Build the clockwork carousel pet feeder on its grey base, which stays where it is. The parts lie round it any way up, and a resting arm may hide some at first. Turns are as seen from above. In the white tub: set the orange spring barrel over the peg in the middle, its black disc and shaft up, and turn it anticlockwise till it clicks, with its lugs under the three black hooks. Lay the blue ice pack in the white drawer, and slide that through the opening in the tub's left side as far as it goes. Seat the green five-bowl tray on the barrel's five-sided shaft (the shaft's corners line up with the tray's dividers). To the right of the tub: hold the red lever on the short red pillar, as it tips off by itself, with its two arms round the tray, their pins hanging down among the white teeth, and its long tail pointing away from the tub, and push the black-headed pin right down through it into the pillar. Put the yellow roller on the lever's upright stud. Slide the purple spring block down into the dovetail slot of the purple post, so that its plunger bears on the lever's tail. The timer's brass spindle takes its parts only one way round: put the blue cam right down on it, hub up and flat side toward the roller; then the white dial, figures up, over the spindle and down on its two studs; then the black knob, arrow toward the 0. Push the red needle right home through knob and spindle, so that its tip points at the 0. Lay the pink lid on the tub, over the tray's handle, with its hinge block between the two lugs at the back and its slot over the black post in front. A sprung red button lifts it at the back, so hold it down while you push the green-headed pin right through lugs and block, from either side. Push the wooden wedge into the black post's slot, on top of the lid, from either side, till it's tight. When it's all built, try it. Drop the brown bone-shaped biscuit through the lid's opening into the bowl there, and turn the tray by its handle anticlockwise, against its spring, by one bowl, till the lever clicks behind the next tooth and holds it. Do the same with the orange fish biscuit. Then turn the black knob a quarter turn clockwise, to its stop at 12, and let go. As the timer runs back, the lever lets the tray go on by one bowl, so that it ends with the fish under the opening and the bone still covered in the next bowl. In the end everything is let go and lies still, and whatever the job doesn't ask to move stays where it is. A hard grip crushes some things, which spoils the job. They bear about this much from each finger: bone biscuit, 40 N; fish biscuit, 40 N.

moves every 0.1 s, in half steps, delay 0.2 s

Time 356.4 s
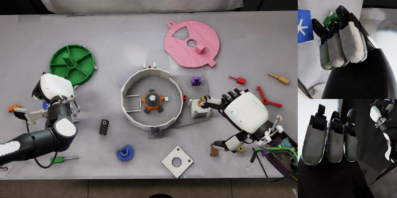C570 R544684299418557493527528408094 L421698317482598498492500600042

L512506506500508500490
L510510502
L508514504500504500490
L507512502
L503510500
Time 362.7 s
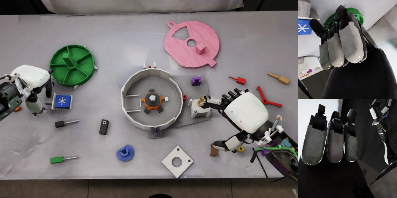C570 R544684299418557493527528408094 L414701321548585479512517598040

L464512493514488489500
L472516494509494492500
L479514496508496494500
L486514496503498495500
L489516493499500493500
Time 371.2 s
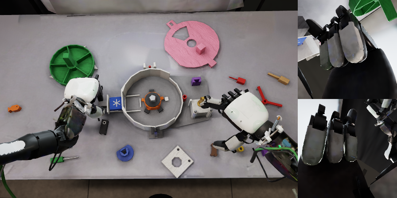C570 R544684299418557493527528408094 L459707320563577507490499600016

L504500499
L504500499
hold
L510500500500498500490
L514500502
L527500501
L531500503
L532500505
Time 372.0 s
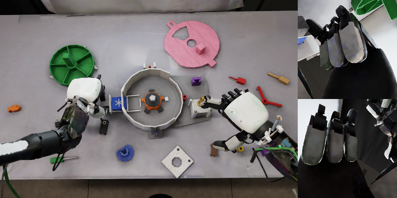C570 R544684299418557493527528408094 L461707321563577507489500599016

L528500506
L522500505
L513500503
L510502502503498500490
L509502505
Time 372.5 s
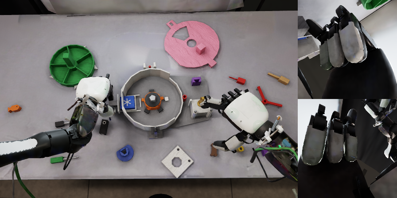C570 R544684299418557493527528408094 L468707321564577507489500599016

L512502506
L507500505
L504500505
L505500503
L505500503
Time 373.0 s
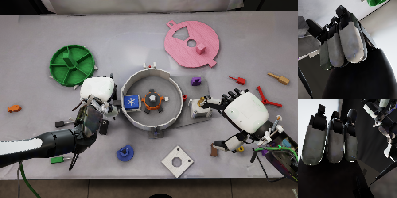C570 R544684299418557493527528408094 L470707321564576508489499599016

L504500502
L504500502
L504500502
L504500502
L504500502
L504500502
L504500502
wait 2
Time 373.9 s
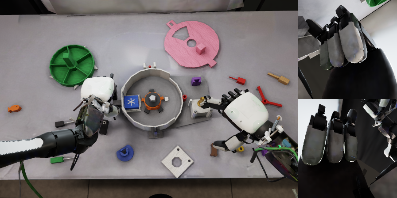C570 R544684299418557493527528408094 L470708321563577508488499599016

L498500501500500500514
L494500499500500500509
L494500499500500500512
L494500499500500500510
L494500499500502503508
L487504497498500504507
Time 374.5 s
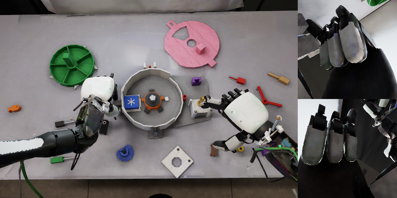C570 R544684299418557493527528408094 L471707322565576509488499599020

L486504498500498503506
L485504497500498503505
L487502500500500503505
R507504499499508496494 L492488499500500503505
R514506502495514491494 L492472499
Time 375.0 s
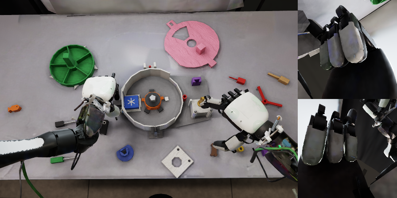C570 R544684299418557493527528408094 L472707322565576508489499599022

R522508498493522488483 L491458505502502499500
R526510497492526483485 L490450510506506498500
R526510497490530485477 L476454522510514497507
R525510496489532483483 L463460530515520496507
R525510496489532483477 L448470534513530503510
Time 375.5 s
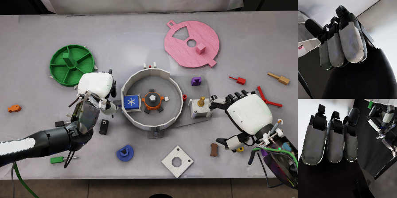C570 R550686299426567506512522403074 L470699323566575507494496600023

R523508494489532486484 L433476538510536510509
R523510494489532486480 L426478542504536515511
R522512492489532486486 L421480543501534520509
R521512494490532488492 L421482543493522523510
R519512495490532488500 L420484544491514530509
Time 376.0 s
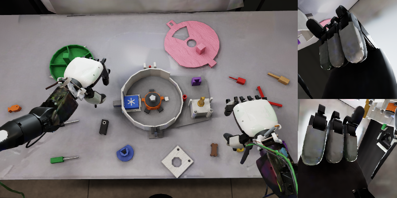C570 R558690299442580519486514402042 L461693330566575489524493597030

R517514496490532488500 L424482546488502530508
R515514496490530488500 L422482547489494534507
R503508497493518495500 L455486531493492521506
R504508499496520495500 L466486528498484517505
R521512501494528487500 L455484534500478526505
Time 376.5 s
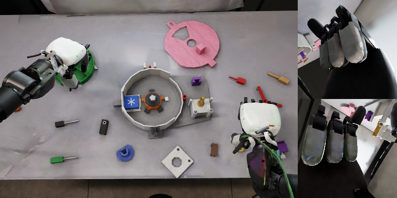C570 R565693298459588525464509407040 L443689340547586482525507597034

R524516498490534485500 L437484543507474541505
R517518499492532486500 L433476551514470540505
R514516502493528488500 L440484546516476536505
R511514501494524489500 L455496536513486528505
R510512502495520491500 L470504524506492521505
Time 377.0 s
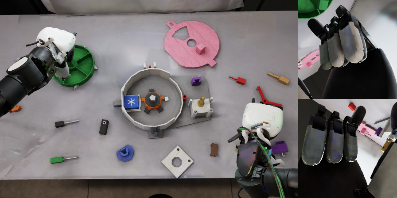C570 R572696297479594526444510418040 L431685348530595494503505600035

R504508502498512494500 L487506513503496510505
R504506502496510495500 L489508512501498507505
R507506499495512494500 L486510511501500507500
R508506501498512494500 L485510510501498507500
R506506501498510494500 L486508508501500507500
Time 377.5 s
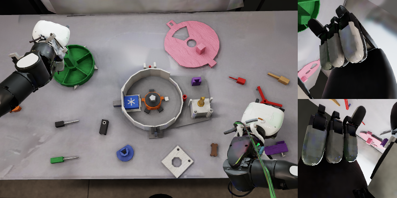C570 R574698297489596524434511425040 L427686352521598499499502600035

R506506501498510494500 L489508509501500507500
R501504502499506498500 L492506506
R503506500497508497500 L498504501
R509506498497512493500
R507506499497510493500
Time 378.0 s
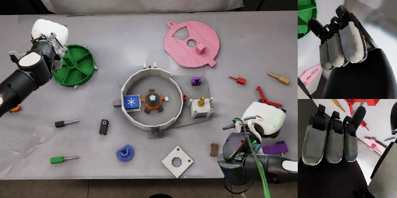C570 R576699297495597523429512430040 L425687353516599499498501600035

hold
R497502503
hold
hold
hold
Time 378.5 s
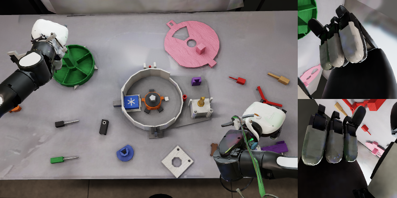C570 R577700297499598521427514433040 L424687353516599499498501600035

hold
R503504507 L501502502
R508510517
R513516526
R513520528501500502500
R509514518
R507516515
R506518513
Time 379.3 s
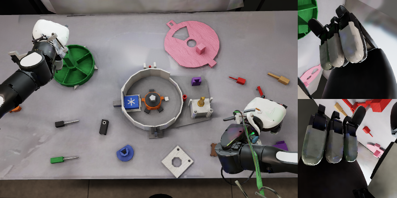C570 R580702302499598522426514434040 L425687353516599499498501600035

R504518515
R502516509
R501516507
R500518503
R500514503
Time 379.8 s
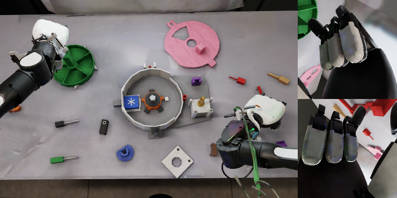C570 R581705304499598522426514434040 L425687353516599499498501600035

R498514501
R498514504
R498512501
R497506500
R499502498500500500462
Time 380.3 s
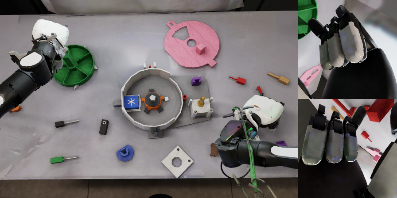C570 R581709305499598522426514434040 L425687353516599499498501600035

R500502500500500500462
R500502500500500500477
R500500500500500500487
R502500499500500500487
R502500499500500500487
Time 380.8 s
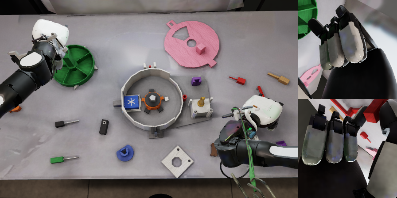C570 R580709305499598522426514434017 L425687353516599499498501600035

hold
hold
hold
hold
hold
L497500500
hold
hold
hold
hold
L500500500
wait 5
L508506509
L512512518
L520522522
L526526520
L524522514
L519522511
L512520506
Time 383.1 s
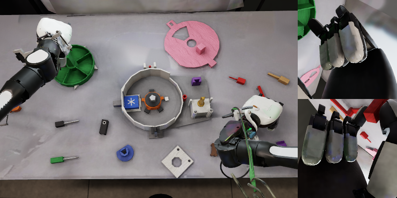C570 R580709305499598522426514434017 L427691357516599500497501600035

L507518502
L507516502
L507516502
L507516499
L504514499
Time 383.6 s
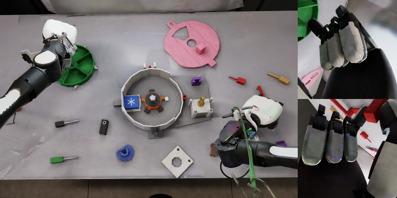C570 R580709305499598522426514434017 L428695359516599500497501600035

L504508499
L503504500
L503502500500502500462
L503502500500500500462
L502500499500500500477
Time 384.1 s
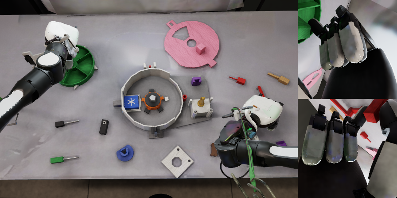C570 R580709305499598522426514434017 L429697358516599499498501600031

L503500500500500500485
L503500500500500500485
L503500500500500500485
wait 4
L500484500
L498466501
L502442499502504499490
L505424496502508499490
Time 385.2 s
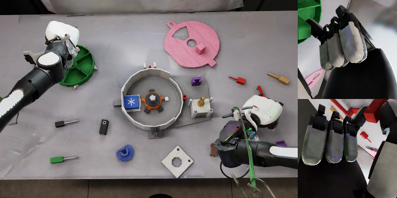C570 R580709305499598522426514434017 L430695358515599498499502600019

L512414490502516496490
L523410487505524493490
L535426482509530492490
L545440479512532493490
L553466470513534497490
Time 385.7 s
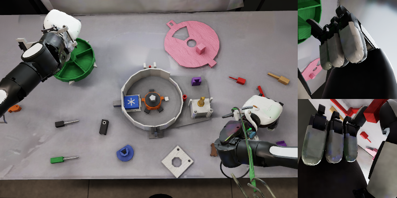C570 R580709305499598522426514434017 L434680356513599496515502599019

L559484465513534497490
L538496474508524501490
L537498476508524501490
L547498472509530498490
L532496476507526502490
